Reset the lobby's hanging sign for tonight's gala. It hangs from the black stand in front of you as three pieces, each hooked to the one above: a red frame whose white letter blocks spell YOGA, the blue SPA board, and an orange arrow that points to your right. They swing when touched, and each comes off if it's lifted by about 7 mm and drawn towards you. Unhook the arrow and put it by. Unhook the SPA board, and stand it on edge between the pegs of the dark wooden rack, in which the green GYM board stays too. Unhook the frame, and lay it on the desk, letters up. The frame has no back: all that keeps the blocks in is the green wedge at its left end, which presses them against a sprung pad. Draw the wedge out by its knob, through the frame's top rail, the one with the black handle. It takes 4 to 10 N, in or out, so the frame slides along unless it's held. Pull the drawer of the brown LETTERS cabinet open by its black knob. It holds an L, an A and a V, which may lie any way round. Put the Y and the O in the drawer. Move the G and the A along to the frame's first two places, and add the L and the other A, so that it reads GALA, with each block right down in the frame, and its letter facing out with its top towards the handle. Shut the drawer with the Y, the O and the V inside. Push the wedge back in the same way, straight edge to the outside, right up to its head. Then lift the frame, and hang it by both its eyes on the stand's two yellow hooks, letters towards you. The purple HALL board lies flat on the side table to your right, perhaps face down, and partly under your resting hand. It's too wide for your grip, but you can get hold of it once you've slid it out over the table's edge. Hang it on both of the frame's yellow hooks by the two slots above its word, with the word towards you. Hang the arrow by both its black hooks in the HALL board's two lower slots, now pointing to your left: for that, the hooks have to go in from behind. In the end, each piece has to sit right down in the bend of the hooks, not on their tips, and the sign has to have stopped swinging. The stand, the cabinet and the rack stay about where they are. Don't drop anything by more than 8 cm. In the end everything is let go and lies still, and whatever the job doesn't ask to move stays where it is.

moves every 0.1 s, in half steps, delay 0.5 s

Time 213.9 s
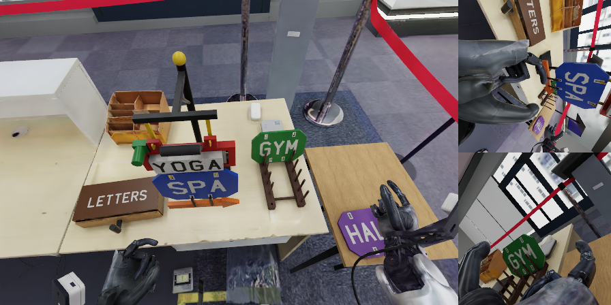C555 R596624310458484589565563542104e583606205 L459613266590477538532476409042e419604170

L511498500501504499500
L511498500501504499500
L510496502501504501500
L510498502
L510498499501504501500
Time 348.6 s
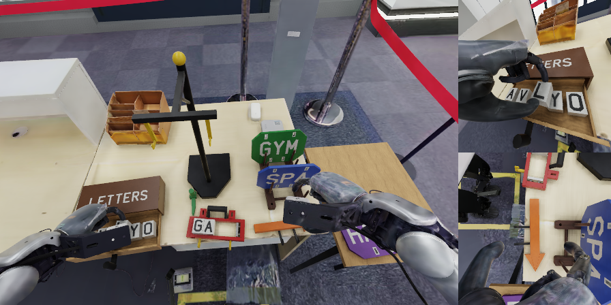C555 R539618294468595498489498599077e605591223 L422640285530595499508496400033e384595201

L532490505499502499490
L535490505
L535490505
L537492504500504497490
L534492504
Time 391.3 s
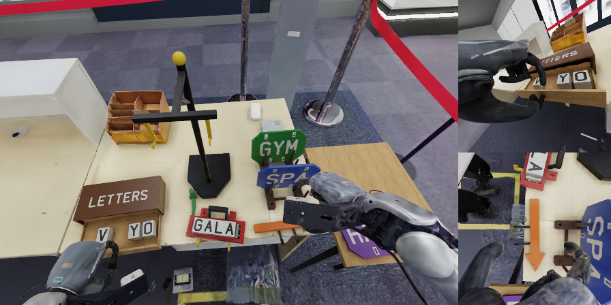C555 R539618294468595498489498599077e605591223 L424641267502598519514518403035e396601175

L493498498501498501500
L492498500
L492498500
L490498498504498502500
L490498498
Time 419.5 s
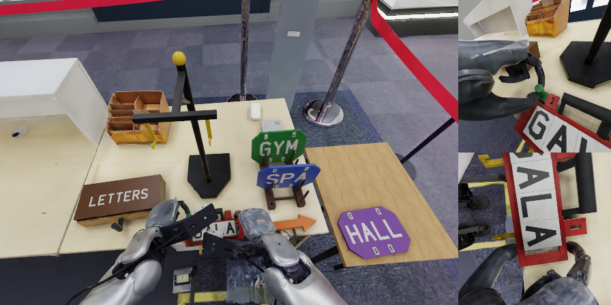C555 R501658289475597505500495600052e559605217 L465652297538592514535500406011e423603212

R504498504 L507506493
R504498504 L507506493
R503498506 L507506493
R503498506 L507506493
R503498506 L507504493
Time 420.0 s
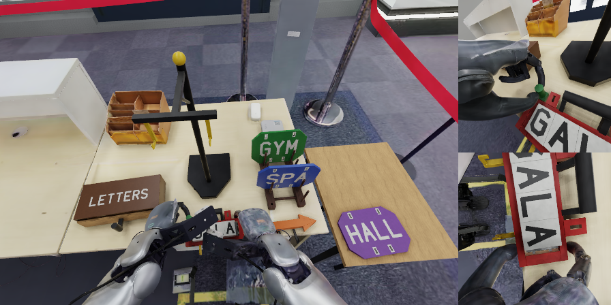C555 R501658289475597505500495600052e559605217 L465652296537592514535500406011e423603211

R503498506 L507504493
R503498506 L507506493
R503498506 L507506493
R503498506 L507504493
R503498506 L504502496499502499527
R503498506 L500500500499502499527
R503498506500502500530 L500500500499502499518
R499498501500500500530 L504496502
R496500496500498500523 L507494502
R495502494 L507494502
R495502494 L506494503
R496504493 L506494503
R496504493 L507494504
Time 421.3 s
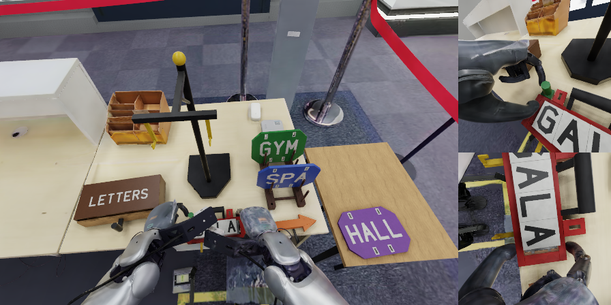C555 R502658290475597506502495600063e560605217 L464653295537592513534499406031e423603211

R496494493 L508482503
R495484491 L510470505499502496500
R495480491 L508464506
R495480491 L510462507
R496488493 L508472506e516502493
R502488493 L515484510493506493500e522496509
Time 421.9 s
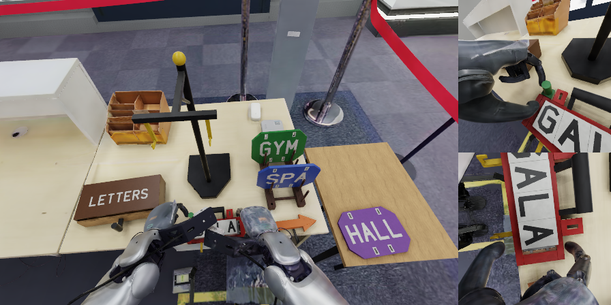C555 R502657291475597506502494600076e560605217 L464652295537592513534499406032e423603210

R507484493 L534490510483510488500
R510480493 L536482521485510490500
R506486492 L530480521492508491500
R512492492 L525482518495506491500
R519494494 L524488514493504493500
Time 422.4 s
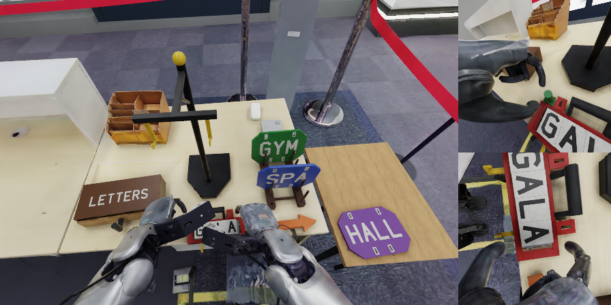C555 R502651291475597506502494600076e561605216 L464647296538592510533496406032e423603211

R521496494 L525486515493504493500
R519498494 L526486514493506493500
R514498492 L524486514495504494500
R513498493 L521486513496504493500
R510498493 L521486511496504493500
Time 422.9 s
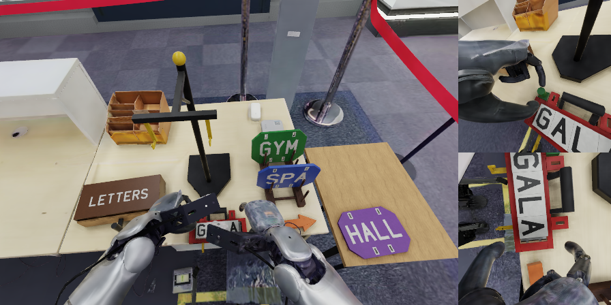C555 R506647291475597506502494600076e565606215 L469647298543590495527482405032e426601217

R507500493 L518488511497502494500
R500502492 L521488511497502494500
R497504491 L522488509496504496500
R495504491 L524488511497504494500
R495504491 L521488511497502494500
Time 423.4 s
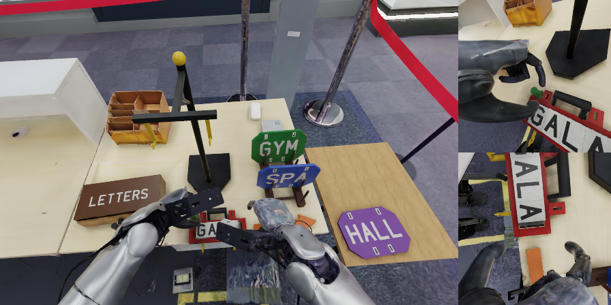C555 R511645292475597507502494600076e568606214 L472646299546588487523474406032e428598222

R495504491 L519488509497502494500
R495504491 L521488508497504494500
R495502494 L521488508497504494500
R496502496 L521488511497502494500
L521488511497502494500
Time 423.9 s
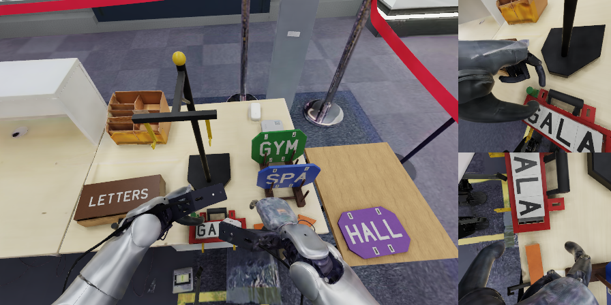C555 R512644292475597507503494600076e570606214 L475647300547586482520469407032e430596225

Re489502494 L521488508497502494500
Re489502494 L521488508499502496500
R496500498 L521488508499504496500
L522488509499504493500e501484521
L517488509500502494500
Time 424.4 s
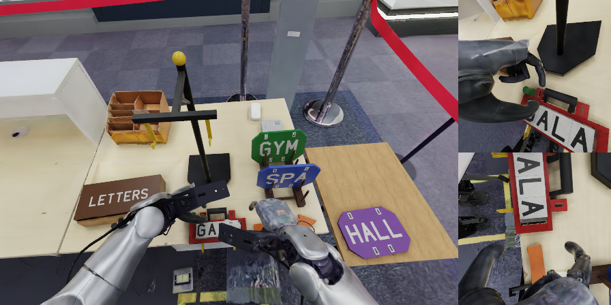C555 R512645291475597506502495600076e569606214 L477647301548585477518464408032e431594228

L502488511
L504490507
L508490506
L508490506
L508490506
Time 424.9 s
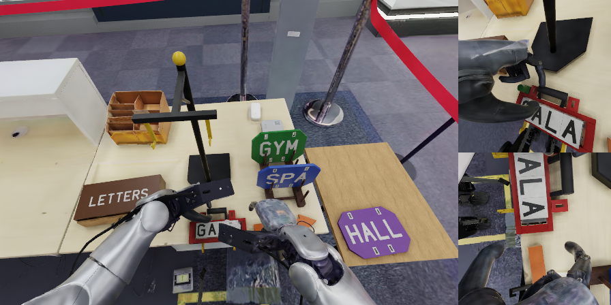C555 R512645291475597505502495600076e568606213 L480647301550582473515461409032e433592231

L508492503
L508492503
L508492503
L508494503
L508494503
L508494503
L508492503
L507492502
L507492502
L507496502
L506498500
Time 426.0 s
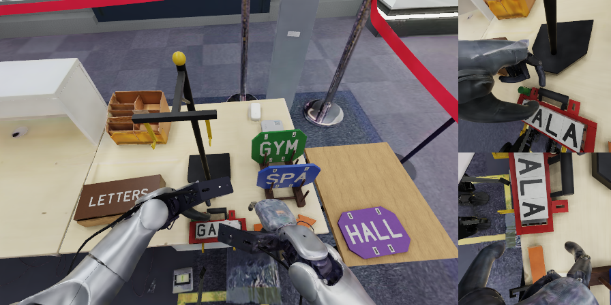C555 R512645291475597505501495600076e568606213 L480646302550583473516461409032e432591232

L507496502
L507494502
L507494502
L517500506509506492500
L525506507516510488500
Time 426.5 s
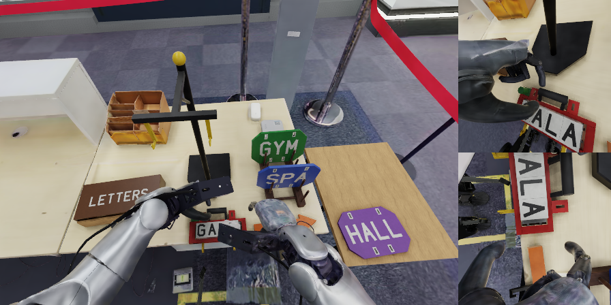C555 R512645291475597505501495600076e568606213 L480646302550583473516461409032e432591232

L522508506516508491500
L517512503509504495500
L514514501
L515510502
L515508502503502497500
L513504502
L510502502
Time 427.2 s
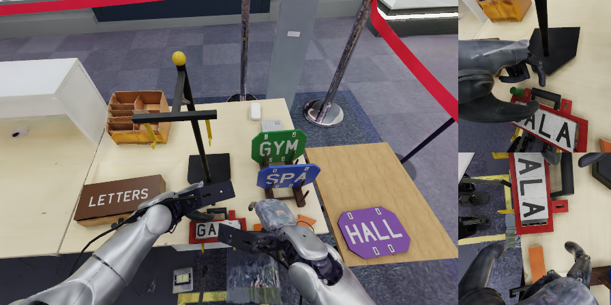C555 R512645291475597505501495600076e568606213 L483648303553582478509468406032e433591233

L511502503
L511498503501502499466
L511492503501502499466
L508492503503500497490
L508492503503500497492
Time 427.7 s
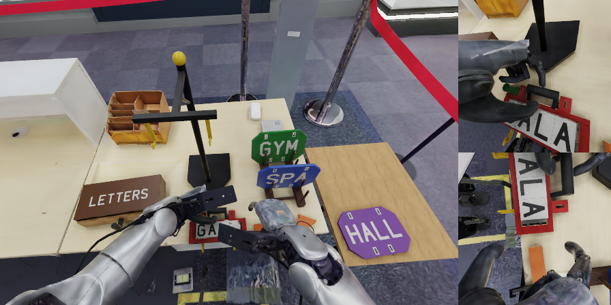C555 R512645291475597505501495600076e568606213 L484653302554581478508469405032e435588234

L507494502501500499492
L506494503501500499492
L506484500
L506472500
L504480502e477506499
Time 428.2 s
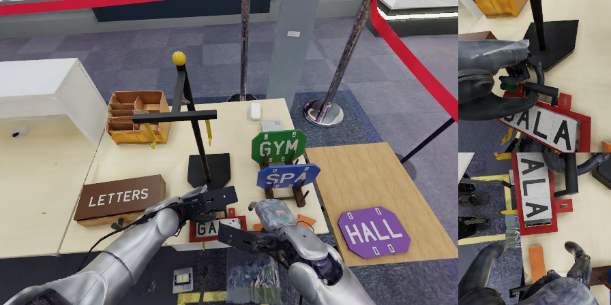C555 R512645291475597505501495600076e568606213 L485653303554581478508469405010e436587235

L503480500e476504503
L493468510
L500476506
L504492502
L504496502
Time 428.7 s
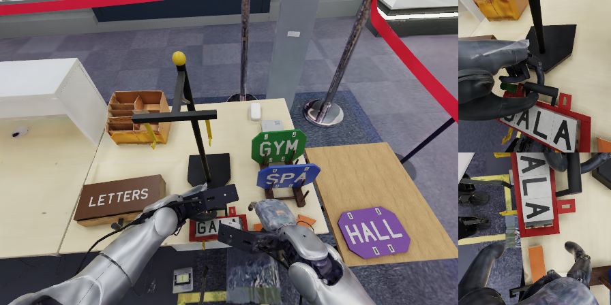C555 R512645291475597505501495600076e568606213 L486650302554581478508469405010e435589234

L504494502
L507494502
L507494502
L507494502
L507494502
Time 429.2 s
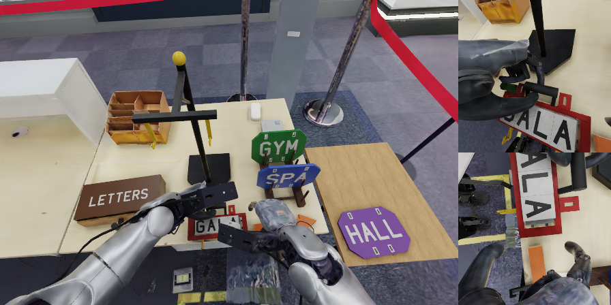C555 R512645291475597505501495600076e568606213 L485647303553582478508470405010e431590233

L507494502
L507494502
L507494502
L507494502
L507494502
L504494502
L504496502
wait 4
L492490500504500502493
L485480498510500502493
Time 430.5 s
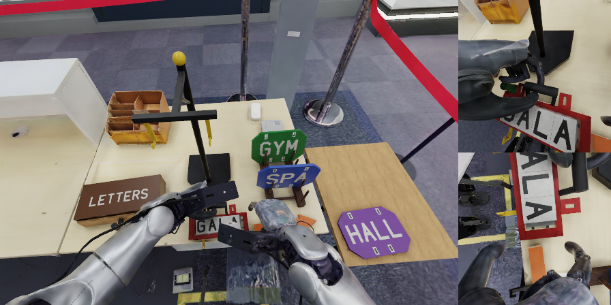C555 R512645291475597505501495600076e568606213 L485646303554581479508470405010e430591233

L478482494511500503493
L475486491510500502493
L476486492510500502493
L476486492510498505493
L480488494508498503493
L482488492508500500493
L479486492510500502493
L478484494511498503493
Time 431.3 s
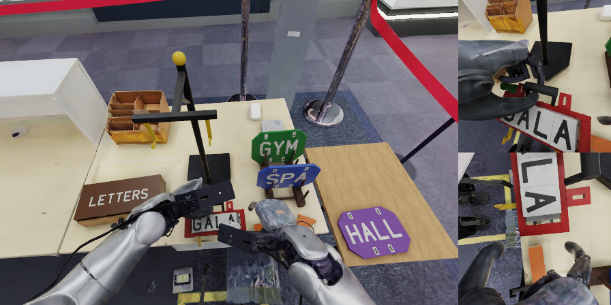C555 R512645291475597505501495600076e568606213 L483640303554583486508479403010e425594229

L478482494511498503493
L479482492511500503493
L480484494511500503493
L483490494507500502493
L483488494507500502493
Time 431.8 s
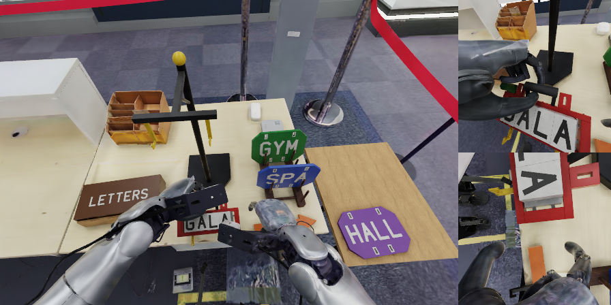C555 R512645291475597505501495600076e568606213 L479635302553584495509488401010e420597225

L482482495511498503493
L482480495511498503493
L482482492511500503493
L482480492511500503493e495510474
L482480492511498503493e500512473
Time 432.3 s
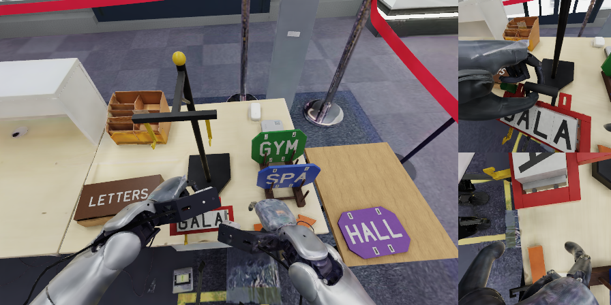C555 R512645291475597505501495600076e568606213 L475629301552585503509498400010e415598222

L496492490
L495490491506500500493
L487480495511500500493
L485478495513500502493
L485480495514500503493e497508479
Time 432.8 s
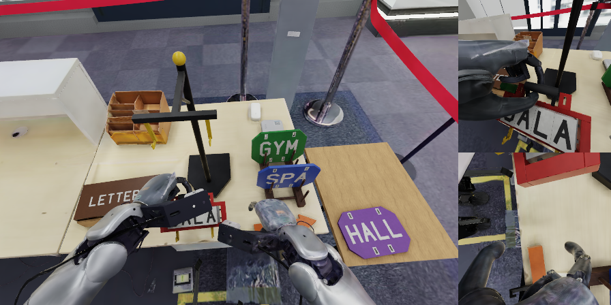C555 R512645291475597505501495600076e568606213 L471623300550586513510510401010e412600218

L486478494514500503493e501508477
L495484488508500500493
L495480491510500502493
L489476494513500502493
L490476493513500502493
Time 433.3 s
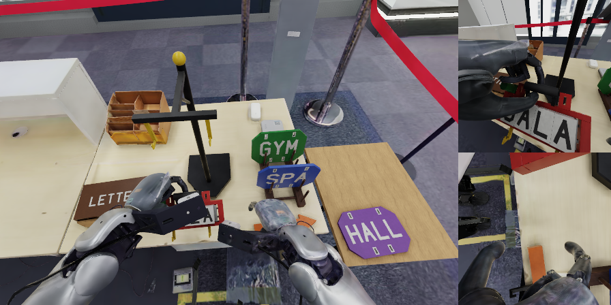C555 R512645291475597505501495600076e568606213 L469617299550584521509519402010e410601215

L490478493514500503493e499506482
L490478493514500503493e502506482
L497486491508500500493
L499482493508500500493
L497476494513500502493
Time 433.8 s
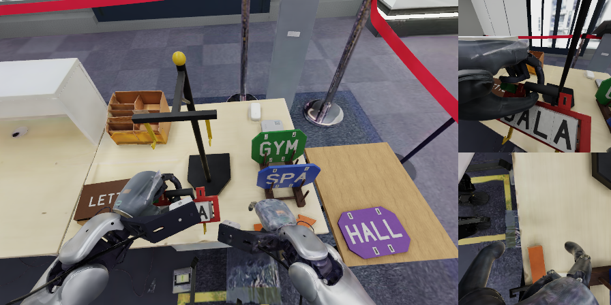C555 R512645291475597505501495600076e568606213 L467611298549582531509530405010e409602211

L496474493515500502493
L496476493514500503493
L496478493514500503493
L497486494508500500493
L499486493507500502493e506504489
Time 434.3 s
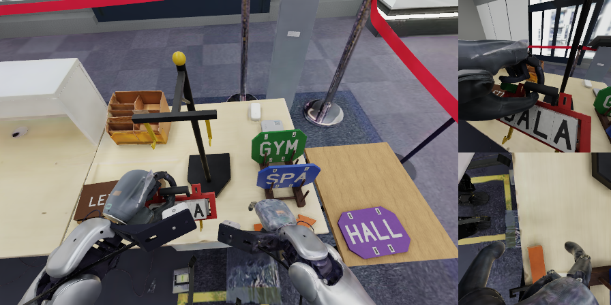C555 R512645291475597505501495600076e568606213 L466605297548578540509541409010e408603209

L502478493513500502493e506504489
L506474492514502501493
L504476493514502501493
L502474493515500502493
L500486494508500503493
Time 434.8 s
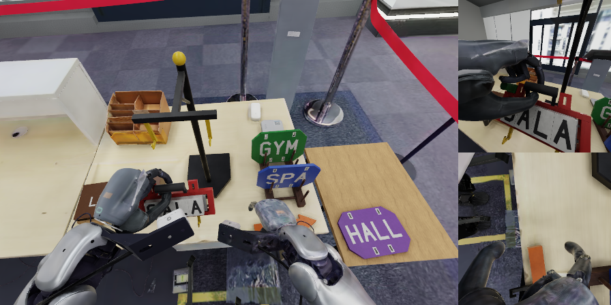C555 R512645291475597505501495600076e568606213 L465598296546574549508551415010e407603207

L503486494507500502493
L506480495513500502493
L507474493515500502493
L507474493514502503493
L506472495514502501493
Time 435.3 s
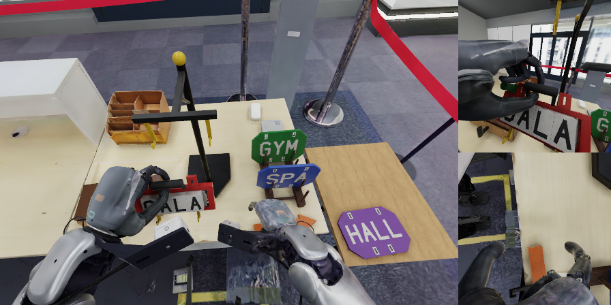C555 R512645291475597505501495600076e568606213 L466592294546568557507562422010e407603206

L503480497510500502493
L504484496510500502493
L509478495513500502493
L510472493514502501493
L512470495514502501493
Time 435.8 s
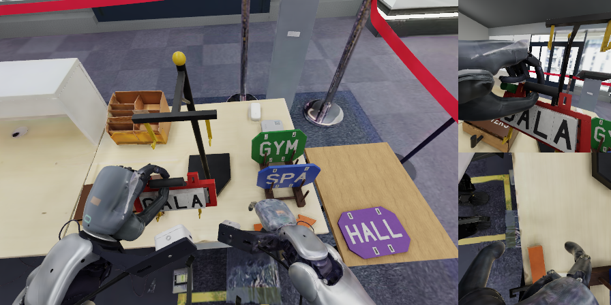C555 R512645291475597505501495600076e568606213 L468586293546562564505570429010e407603206

L512472495515500502493
L509480495511500500493
L510480496511502500493
L512474495514502501493
L513472496514500501493
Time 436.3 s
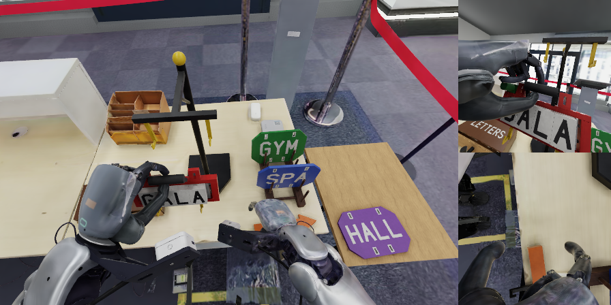C555 R512645291475597505501495600076e568606213 L470581292545555570504577437010e407603207

L514474495514500501493
L514472495514502501493e492492518
L510480496510502502493e488492519
L503478500511500503493
L509476497514500501493
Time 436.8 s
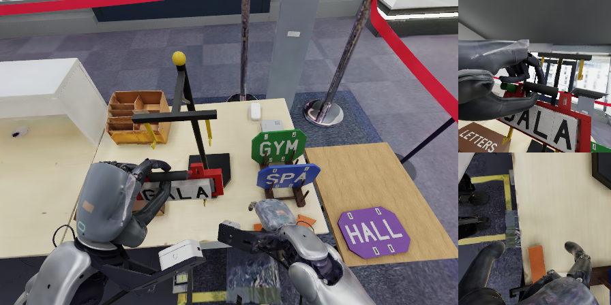C555 R512645291475597505501495600076e568606213 L473575291545547576502584446010e408603208

L513474496514500501493
L516474496514500501493
L513474496514502501493e498492521
L507484502508502500493e492490521
L498494510
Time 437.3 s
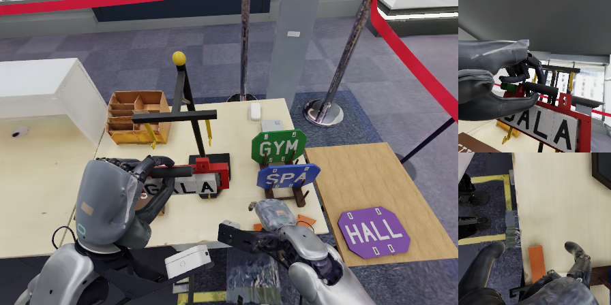C555 R512645291475597505501495600076e568606213 L476569290546539580501590456010e408602212

L500498511
L500498508
L500496508
L500498508
L500498506
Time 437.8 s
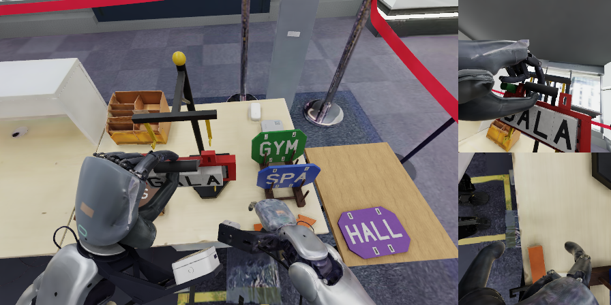C555 R512645291475597505501495600076e568606213 L479564289547531583500594465010e408600215

Le494496508
hold
hold
hold
hold
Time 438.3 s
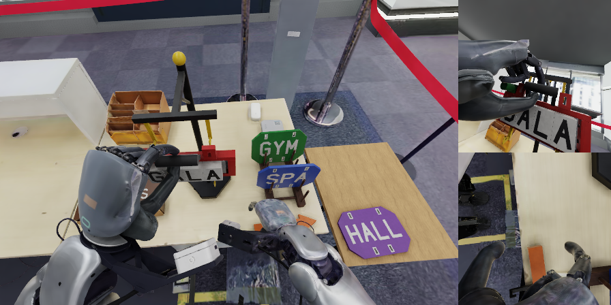C555 R512645291475597505501495600076e568606213 L479564291547531583500594465010e408600217

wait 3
L501500504
L501502507
L503500506
L503498506
L501498507
L500498508
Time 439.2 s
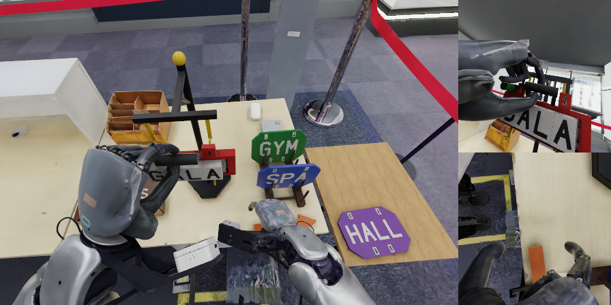C555 R512645291475597505501495600076e568606213 L479563292547531583500594465009e408599218

L500498508
L501498510
L501498510
L501498507
L500498506e494494511
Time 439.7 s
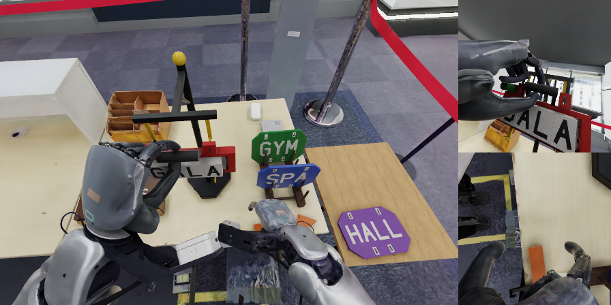C555 R512645291475597505501495600076e568606213 L479564293546531583500594465009e408599219

L501498507e495492513
L498498507
hold
hold
L500504500
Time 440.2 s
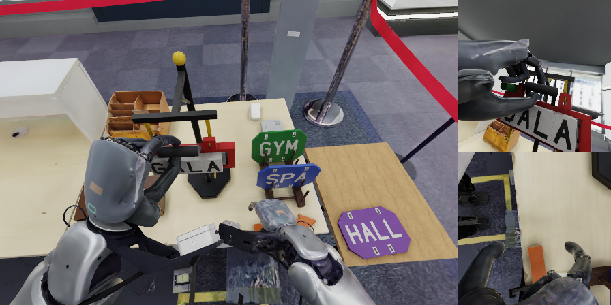C555 R512645291475597505501495600076e568606213 L479564296547531583500594465009e408598220

L500508500
L500510500
L500508500
L500506500
L501506499
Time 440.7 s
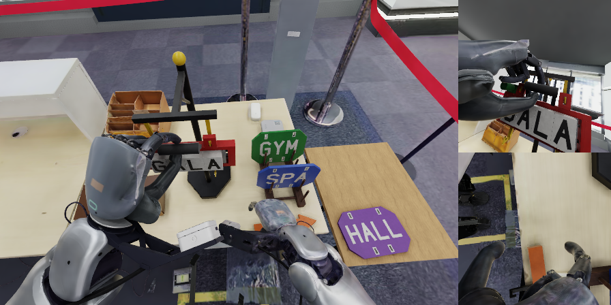C555 R512645291475597505501495600076e568606213 L479564296547530583500594465009e408597221

L501506499
L501506499
L501506499
L501506499
L501506499
L501506499
L501506499
L501504499
L501504499
L500504500
L500502500
L503498500
L503496500
L503494500
L501494499
L500494500
L501494501
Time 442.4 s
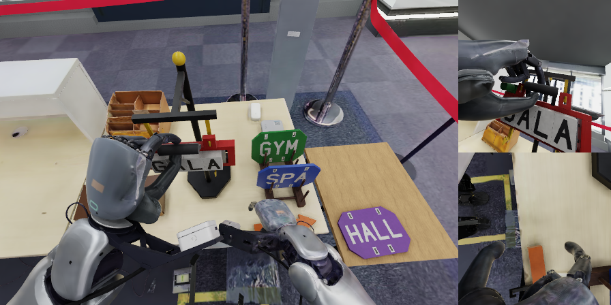C555 R512645291475597505501495600076e568606213 L478564297546530583501594466009e408597221

L501494501
L501494501
L501496501
hold
L500498500
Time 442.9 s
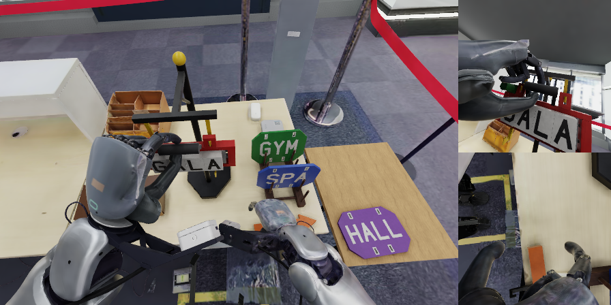C555 R512645291475597505501495600076e568606213 L478564297546531583500594465009e408597221

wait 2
L500502500
L500506497
L500506497
L500506500
L500504500
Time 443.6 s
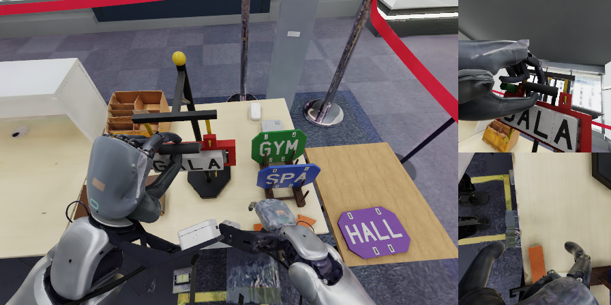C555 R512645291475597505501495600076e568606213 L479564297546531583500594465009e408597221

L500504500
L500504500
L500504500
L500504500
L500504500
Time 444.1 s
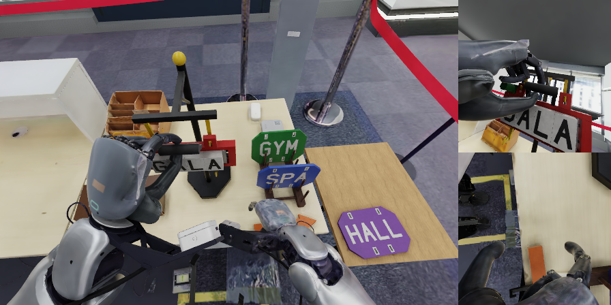C555 R512645291475597505501495600076e568606213 L479564297547530583501594466009e408597221

L500504500
L500504500
L500504500
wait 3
L500500500
L500498500
L500494500
L500492500
L500492500
L500492500
L499492501
L498492504
L500494503
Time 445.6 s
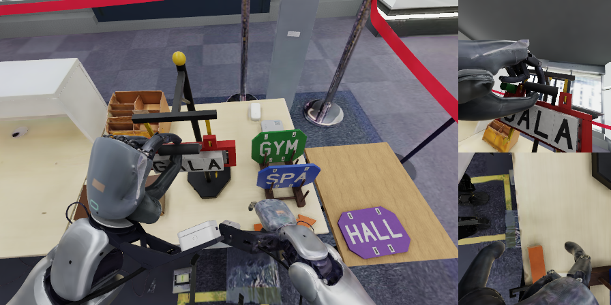C555 R512645291475597505501495600076e568606213 L479564297546531583500594465009e408597221

L499494501
L499496501
hold
hold
L499498501
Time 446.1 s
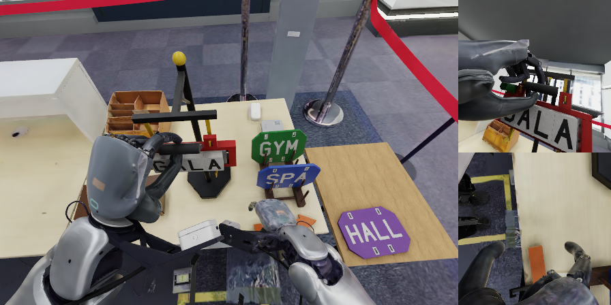C555 R512645291475597505501495600076e568606213 L479564297546532583500593465009e408597221

L500500500
L500504497
L499502496
hold
hold
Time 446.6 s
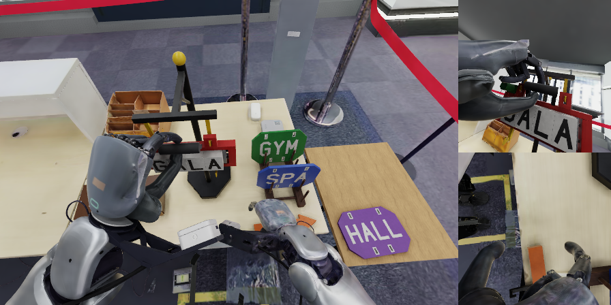C555 R512645291475597505501495600076e568606213 L479564297547531583500594465009e408597221

hold
L503498497
hold
hold
hold
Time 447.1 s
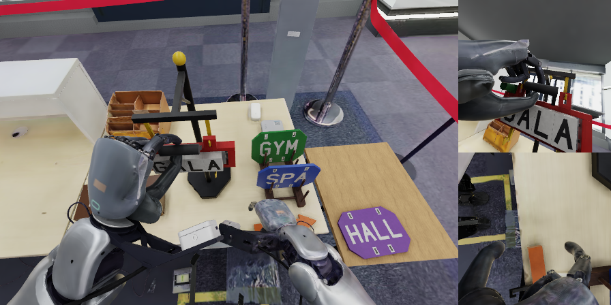C555 R512645291475597505501495600076e568606213 L478565297546531583500594465009e408597221

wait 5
L500500500
L500504500
L500502500501500501514
L500500500500500503511
L500498500499500501514
L497500503499498501509
L496502504
L496502504
